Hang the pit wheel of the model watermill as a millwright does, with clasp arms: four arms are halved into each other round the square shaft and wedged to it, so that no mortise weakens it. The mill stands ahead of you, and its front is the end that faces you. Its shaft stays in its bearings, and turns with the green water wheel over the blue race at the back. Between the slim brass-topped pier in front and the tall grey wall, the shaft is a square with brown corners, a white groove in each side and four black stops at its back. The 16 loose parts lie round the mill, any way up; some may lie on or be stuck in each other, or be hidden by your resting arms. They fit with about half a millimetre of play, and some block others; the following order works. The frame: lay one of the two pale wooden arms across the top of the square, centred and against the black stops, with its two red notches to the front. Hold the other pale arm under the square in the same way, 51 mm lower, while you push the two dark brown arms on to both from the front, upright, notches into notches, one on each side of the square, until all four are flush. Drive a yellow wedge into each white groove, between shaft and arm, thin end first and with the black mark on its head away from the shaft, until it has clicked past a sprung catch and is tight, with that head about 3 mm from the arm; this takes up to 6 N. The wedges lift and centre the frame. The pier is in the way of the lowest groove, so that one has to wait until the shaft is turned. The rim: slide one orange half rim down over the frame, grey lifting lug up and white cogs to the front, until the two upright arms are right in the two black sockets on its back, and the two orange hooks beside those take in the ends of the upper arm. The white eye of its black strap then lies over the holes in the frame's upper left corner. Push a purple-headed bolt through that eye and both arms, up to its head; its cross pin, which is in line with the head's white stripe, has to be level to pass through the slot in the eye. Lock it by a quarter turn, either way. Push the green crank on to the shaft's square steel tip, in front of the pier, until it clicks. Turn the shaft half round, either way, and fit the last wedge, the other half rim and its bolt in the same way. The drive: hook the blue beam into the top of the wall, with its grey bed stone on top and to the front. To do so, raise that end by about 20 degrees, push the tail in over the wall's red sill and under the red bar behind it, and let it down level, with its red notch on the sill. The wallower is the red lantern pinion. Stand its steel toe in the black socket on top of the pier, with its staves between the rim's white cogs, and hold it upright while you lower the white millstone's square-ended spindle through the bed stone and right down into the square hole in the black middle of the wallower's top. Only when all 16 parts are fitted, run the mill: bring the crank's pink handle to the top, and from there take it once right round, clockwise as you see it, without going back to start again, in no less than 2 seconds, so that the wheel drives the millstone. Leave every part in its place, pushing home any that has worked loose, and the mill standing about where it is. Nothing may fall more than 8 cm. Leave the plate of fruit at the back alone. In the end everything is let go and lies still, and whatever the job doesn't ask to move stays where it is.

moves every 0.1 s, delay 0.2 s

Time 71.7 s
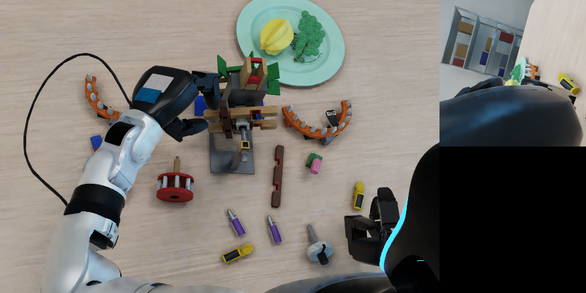C563 R599654303518506598528595489023e600633227 L524644328576565501542450576017e487625263

R504501496 L515502482517510513500
R503502496 L514502482517510513500
R502501497 L513503482517510513500
L513503483516510513500
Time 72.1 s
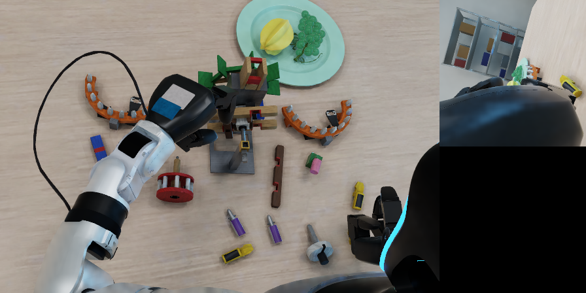C563 R600654302518506598529595488023e601632227 L529644322564577506559446560017e485624260

L513504485516509513500
L511505487516508513500
L510506488517508513500
L509507490517509513500
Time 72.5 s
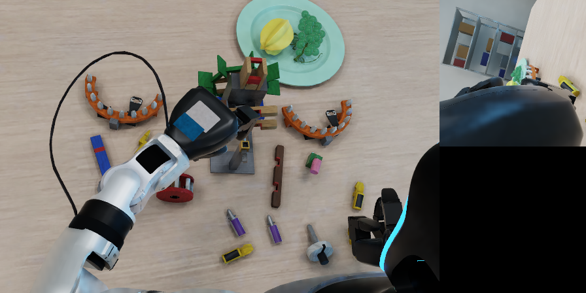C563 R600654302518507598529595488023e601632227 L534644317552584515575447541017e485624259

L509509491517509513500
L509512494516509513500
L509511497515509512500
L507509498511506508500
